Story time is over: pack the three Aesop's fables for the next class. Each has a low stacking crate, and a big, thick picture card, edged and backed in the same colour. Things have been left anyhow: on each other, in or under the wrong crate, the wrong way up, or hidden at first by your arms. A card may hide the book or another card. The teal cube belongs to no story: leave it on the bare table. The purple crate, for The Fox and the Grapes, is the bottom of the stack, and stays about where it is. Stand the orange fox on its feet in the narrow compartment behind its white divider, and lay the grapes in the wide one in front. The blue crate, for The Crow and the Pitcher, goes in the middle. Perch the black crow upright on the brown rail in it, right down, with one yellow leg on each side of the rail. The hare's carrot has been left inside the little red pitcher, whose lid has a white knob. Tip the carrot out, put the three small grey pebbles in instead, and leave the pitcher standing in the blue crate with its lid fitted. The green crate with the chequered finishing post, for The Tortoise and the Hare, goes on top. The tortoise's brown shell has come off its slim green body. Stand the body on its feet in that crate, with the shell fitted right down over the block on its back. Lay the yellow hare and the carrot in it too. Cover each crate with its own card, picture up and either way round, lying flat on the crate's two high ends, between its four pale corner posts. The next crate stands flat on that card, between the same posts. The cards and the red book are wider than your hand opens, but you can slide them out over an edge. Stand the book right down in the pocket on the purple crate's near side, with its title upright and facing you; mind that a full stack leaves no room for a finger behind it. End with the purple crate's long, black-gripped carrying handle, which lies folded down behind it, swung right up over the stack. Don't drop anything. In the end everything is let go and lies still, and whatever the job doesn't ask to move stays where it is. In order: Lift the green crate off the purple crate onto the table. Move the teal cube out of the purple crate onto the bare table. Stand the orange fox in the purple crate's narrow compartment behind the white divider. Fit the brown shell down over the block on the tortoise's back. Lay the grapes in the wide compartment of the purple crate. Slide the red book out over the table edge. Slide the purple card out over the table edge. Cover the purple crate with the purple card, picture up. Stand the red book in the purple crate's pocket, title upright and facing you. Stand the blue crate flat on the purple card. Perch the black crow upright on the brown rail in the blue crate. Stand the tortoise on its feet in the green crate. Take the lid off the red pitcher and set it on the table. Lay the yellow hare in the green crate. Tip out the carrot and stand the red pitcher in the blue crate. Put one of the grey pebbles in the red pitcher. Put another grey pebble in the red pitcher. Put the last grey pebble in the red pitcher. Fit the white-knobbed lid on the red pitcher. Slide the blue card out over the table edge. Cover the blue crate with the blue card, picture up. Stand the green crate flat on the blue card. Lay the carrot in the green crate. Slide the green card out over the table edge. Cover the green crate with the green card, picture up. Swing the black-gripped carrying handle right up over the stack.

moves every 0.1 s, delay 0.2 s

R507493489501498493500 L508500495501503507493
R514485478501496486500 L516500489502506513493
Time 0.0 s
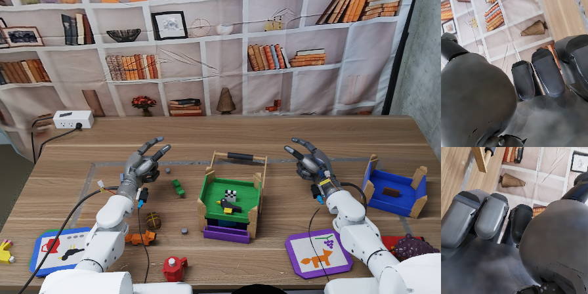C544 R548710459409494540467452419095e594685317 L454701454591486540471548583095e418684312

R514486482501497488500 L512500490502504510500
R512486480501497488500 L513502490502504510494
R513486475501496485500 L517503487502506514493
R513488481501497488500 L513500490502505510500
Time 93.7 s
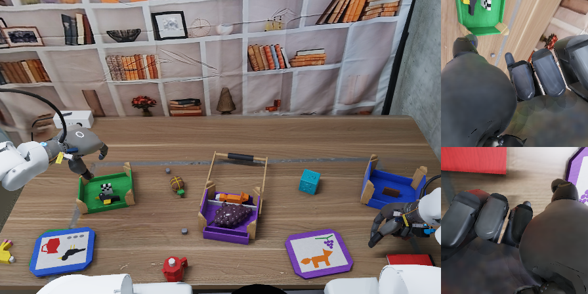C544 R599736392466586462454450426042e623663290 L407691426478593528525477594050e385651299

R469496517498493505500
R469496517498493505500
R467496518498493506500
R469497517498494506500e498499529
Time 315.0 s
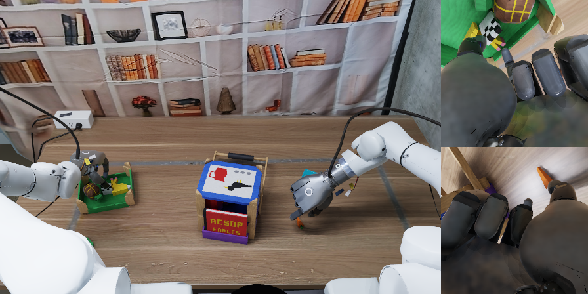C544 R555734414497594534599500510033e612641351 L401732449498600507469492595028e395619345

L500507500
L500507500
L500508499
L500508499
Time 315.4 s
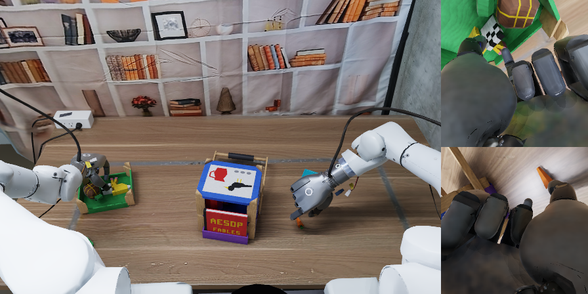C544 R555734414497594534599500510033e612641351 L401735449498600507469492595028e396621346

L500508499
L500508500
L500507500
L500504500499500500470
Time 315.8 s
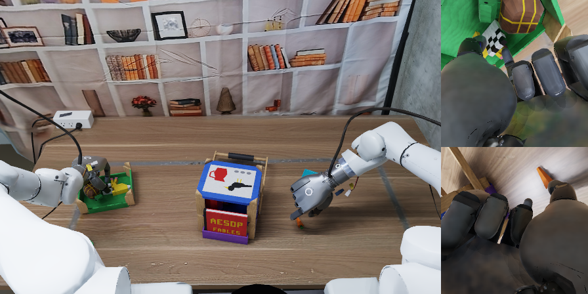C544 R555734414497594534599500510033e612641351 L401738449498600507469492595028e397623347

L500502500500500500470
L500500500500500500495
hold
hold
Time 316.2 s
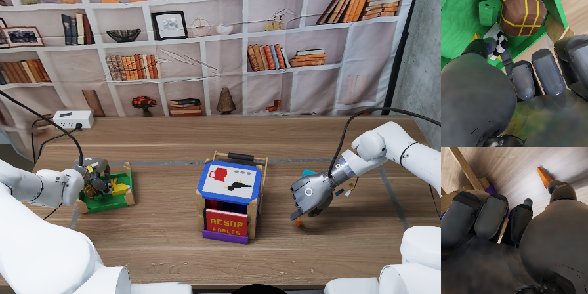C544 R555734414497594534599500510033e612641351 L401739449498600507469493595006e396622346

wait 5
L500483500
L500466500500502500496
L499447505502503500496
L499435508502504500496
L501431507502504499496
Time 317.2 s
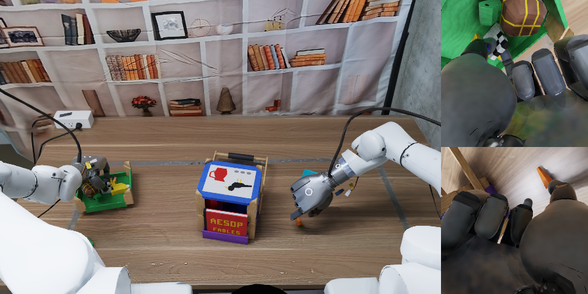C544 R555734414497594534599500510033e612641351 L401730447498600505472495596006e394616343

L502430508503504499496e482474471
L512434504503504499496e483480469
L524437502504504498496
L534452500504505499496
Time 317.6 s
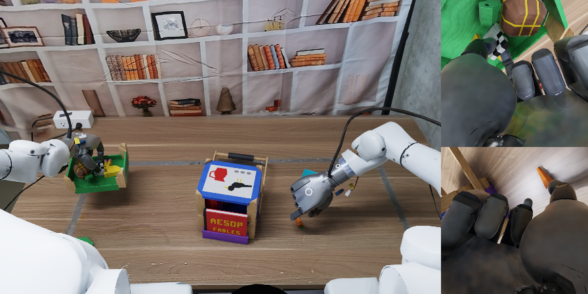C544 R555734414497594534599500510033e612641351 L402708446497600504478496597006e389605335

L534469497503504499496
L534480493501504499496
L522487496
L523490497501502500496e498501496
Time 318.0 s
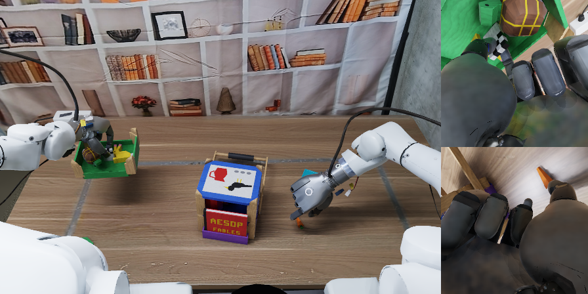C544 R555734414497594534599500510033e612641351 L415695444499600506484494598006e386601329

L528493494501502500496e498502497
L539492492501503499496
L526494495
L526492496501503500496
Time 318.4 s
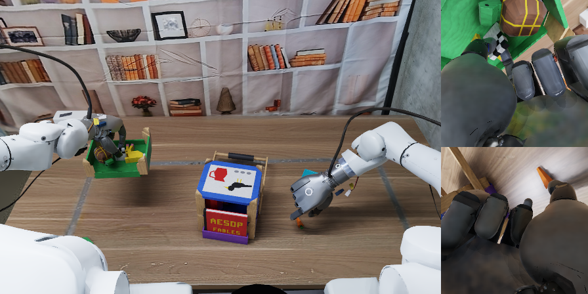C544 R555734414497594534599500510033e612641351 L427693441499600506487494599006e386600328

L531491495502503500496
L539491493502504499496
L527492496
L526493496501502500496
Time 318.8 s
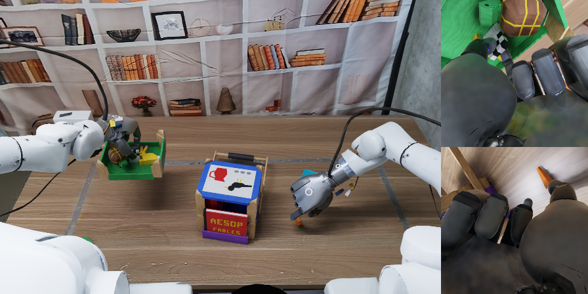C544 R555734414497594534599500510033e612641351 L437691439499600506490494599006e387598329

L530494494501502500496
L540493491501504500496
L527495495501503500496
L526494495501503500496
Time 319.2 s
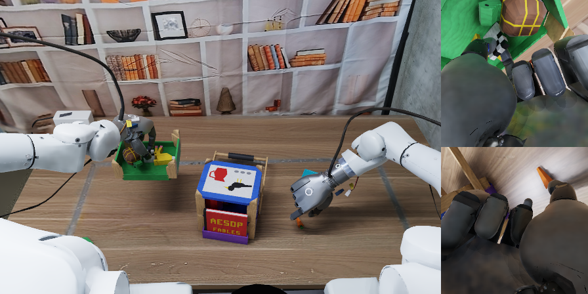C544 R555734414497594534599500510033e612641351 L448690436499600506492494599006e389596332

L530494494501502500496
L540493491501504500496
L528494495501503500496e505502508
L526495495501503499496e505503508
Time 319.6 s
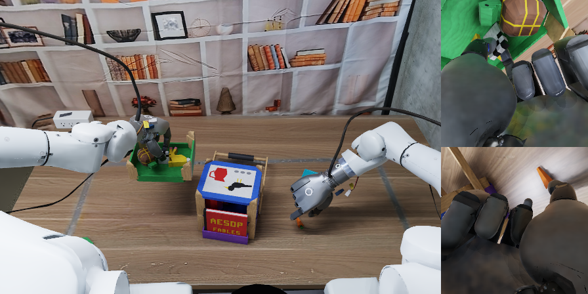C544 R555734414497594534599500510033e612641351 L459688433499600506495494600006e391595336

L531495493501502499496
L539494490501504500496
L528494495501504500496
L526494495501503499496
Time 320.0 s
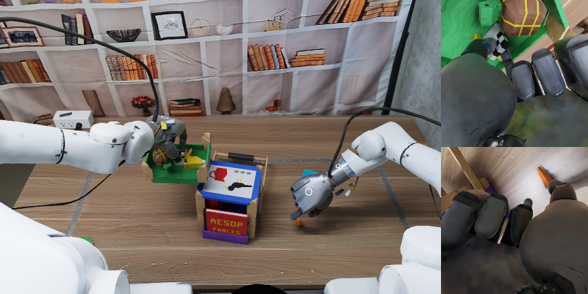C544 R555734414497594534599500510033e612641351 L472687430499600506500494600006e395594342

L531494494501502499496
L540493491501504500496
L528494494501503500496
L527495495501503499496e510504511
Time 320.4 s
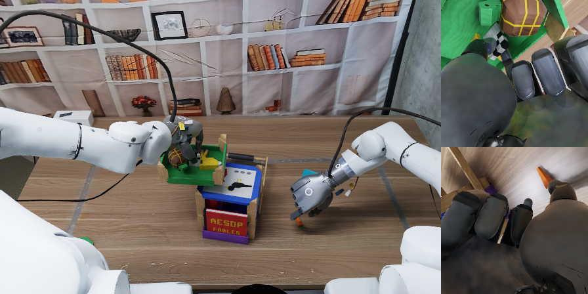C544 R555734414497594534599500510033e612641351 L482686428500600506502494600006e399594346

L529496495501503499496e513505513
L533496492501503499496
L528496493501503500496
L518496497
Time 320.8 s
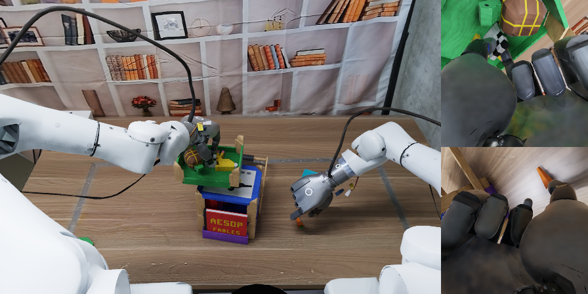C544 R555734414497594534599500510033e612641351 L492685425500600506505494600006e404594351

L513501499
L510505499
L511506499501502499496
L509504500
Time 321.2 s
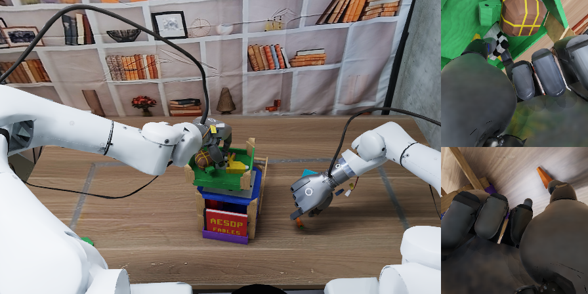C544 R555734414497594534599500510033e612641351 L498686424500600506507494600006e408594354

L507503501
L507503501
L508502501
L508502501501501500496
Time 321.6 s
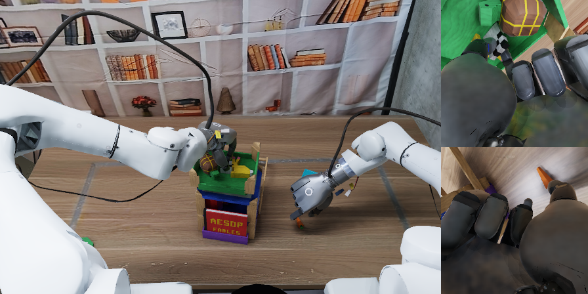C544 R555734414497594534599500510033e612641351 L500688423500600506509494599006e409596356

L506501501
L503499503
L502498503
L502497503
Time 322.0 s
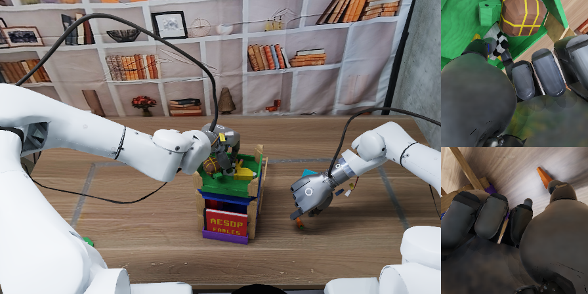C544 R555734414497594534599500510033e612641351 L502689422500600506509494599006e411597357

L502497502
L502497502
L502498502
L501499501
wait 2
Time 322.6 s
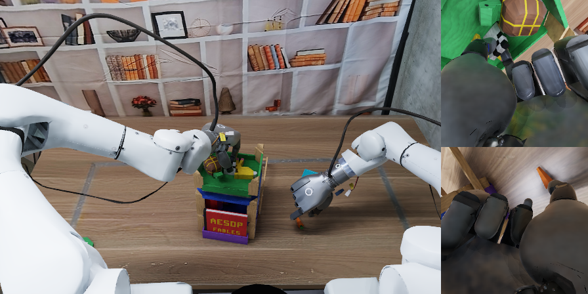C544 R555734414497594534599500510033e612641351 L502689423500600507509493599006e411597358

hold
L500501501
L500503501501500499496
L500506501
L498509499
L497507499
L498507500
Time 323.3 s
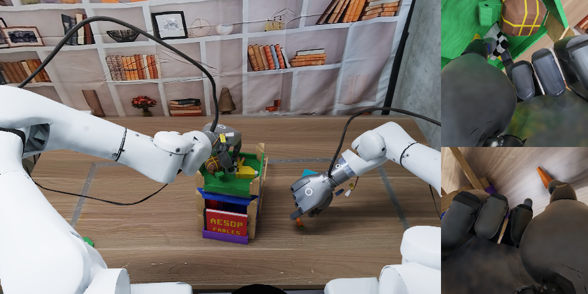C544 R555734414497594534599500510033e612641351 L503690423501600508510492599006e411598358

L499508500
L499507499
L499507499
L498508500
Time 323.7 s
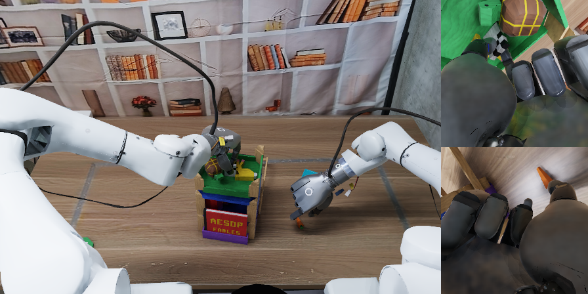C544 R555734414497594534599500510033e612641351 L503692423502600508510492599006e411600358

L498507500
L499506499
L499505499
L499505499
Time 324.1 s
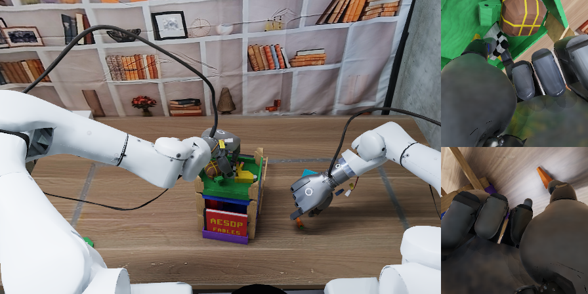C544 R555734414497594534599500510033e612641351 L502694424501600508509492599006e411601359

L499505500
L499504500
L499503500
L499502500
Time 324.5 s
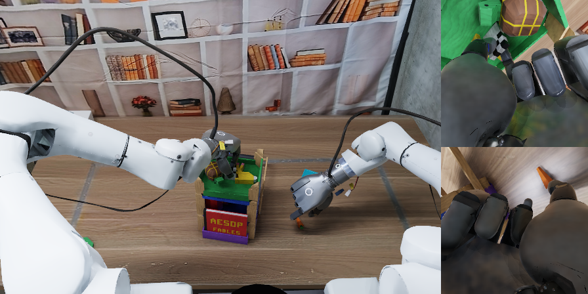C544 R555734414497594534599500510033e612641351 L503695423502600508509492599006e412602359

L499502500
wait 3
L499501499500500500514
L499501499500500500514
L499501499500500500510
hold
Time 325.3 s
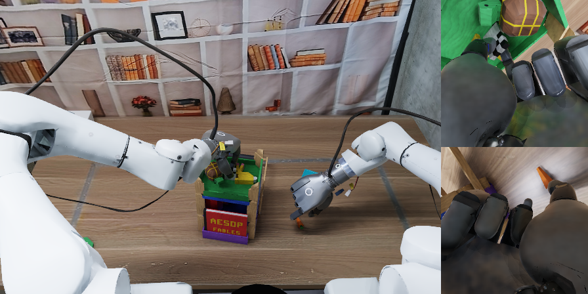C544 R555734414497594534599500510033e612641351 L503695424502600509510491599014e412602359

hold
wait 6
R500503500500498500500
R500506500
R500508500500498500500
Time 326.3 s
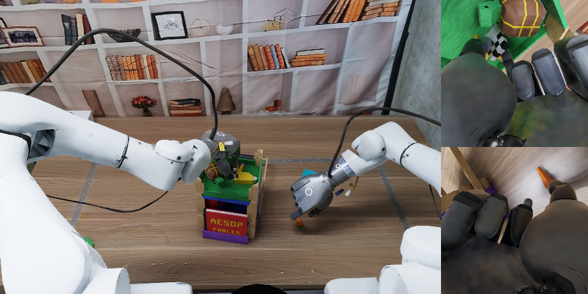C544 R555734414496594534599500511033e611641351 L502695423501600508509491599015e411602359

R500508499500497500500
R500508499
R500505500
R501505500500499500496e498494504
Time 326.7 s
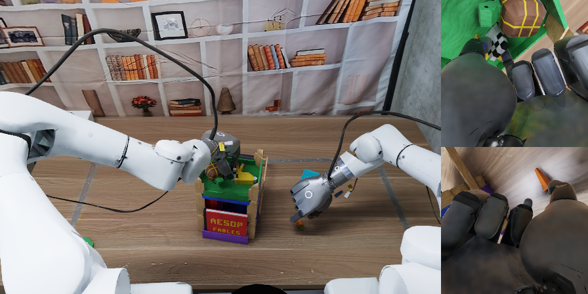C544 R555738414495594534599500515033e610642352 L502695423501600508509491599015e411602359

R501507499e498494505
R502508500
R501508500
R500508500
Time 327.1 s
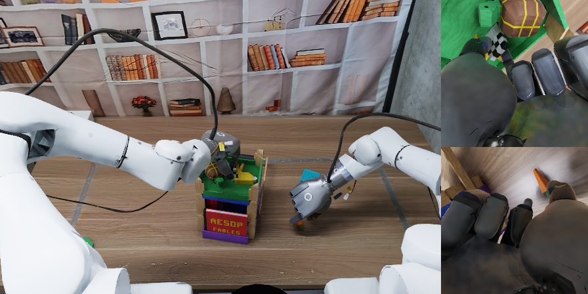C544 R555740414495594534599500515030e609641353 L502695423501600508509491599015e411602359

R501509499
R501509498500499500500
R500509499
R500509499e495498505
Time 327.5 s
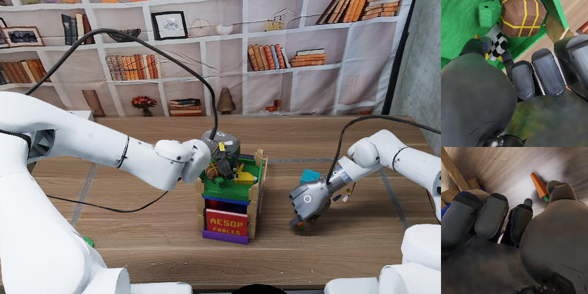C544 R555742415494594534599500516030e608642354 L502695423501600508509491599015e411602359

R500509498e495497505
R503507500
R502505501
R501505501
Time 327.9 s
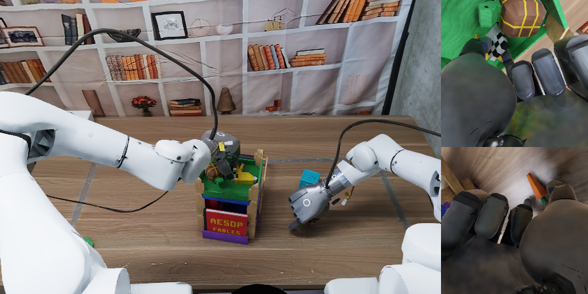C544 R555746414494594534599500516030e607642355 L502695423501600508509491599015e411602359

R500500500
R500500500
hold
hold
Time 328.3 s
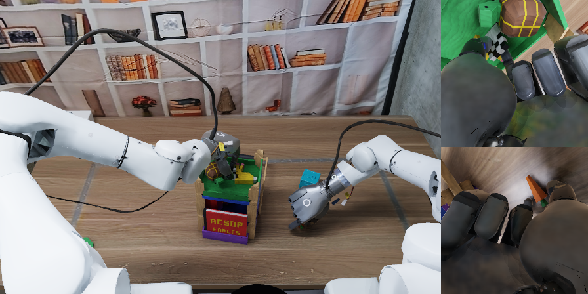C544 R555746415494594534599500516030e606642355 L502695423501600508509491599015e411602359

hold
R500501500500500500489
R500502500500500500489
R501501500500500500487
R500501499500500500491
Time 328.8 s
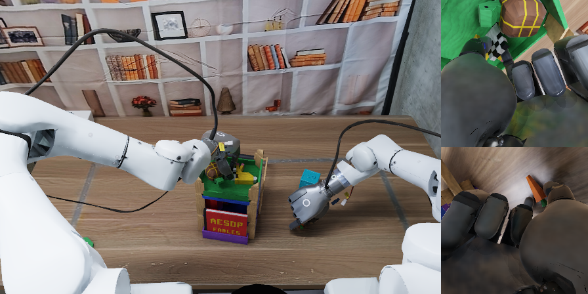C544 R555746415494594534599500516018e606642355 L502695423501600508509491599015e411602359

hold
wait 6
L497489500499499500500
L495477500499497499500
L484471503498491495505
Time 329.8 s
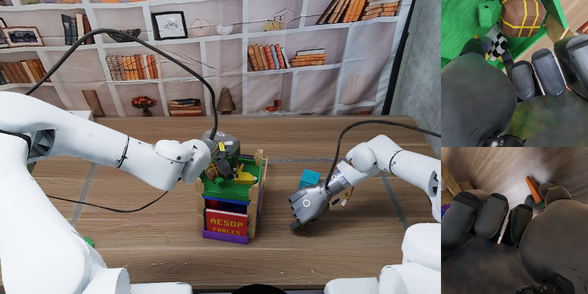C544 R555746415494594534599500516012e606642355 L501695423501600507509493599015e410601358

L474472503497487492505
L468475503496485491506
L470475502496485491505
L483482503498491494500
